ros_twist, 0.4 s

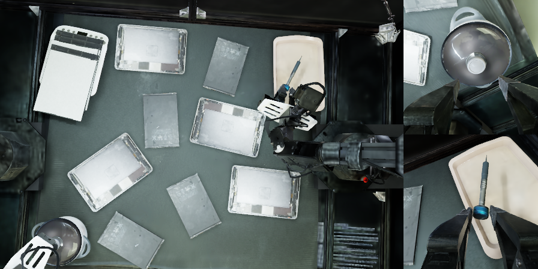R 185 -290 71, 81 -24 -53, -36 -92 -14, 20. L -221 315 132, 0 0 -100, -82 57 0, 48. Camera 6 -12 840, 7 -6 -100, 0 -100 6

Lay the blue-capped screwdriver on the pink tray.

right_twist: {linear: {x: 0.008, y: -0.023, z: -0.054}, angular: {x: 0.01, y: 0.00, z: -0.06}}
right_gripper: {position: 0.000}
left_twist: {linear: {x: 0.000, y: 0.000, z: 0.000}, angular: {x: 0.00, y: 0.00, z: 0.00}}
left_gripper: {position: 0.047}
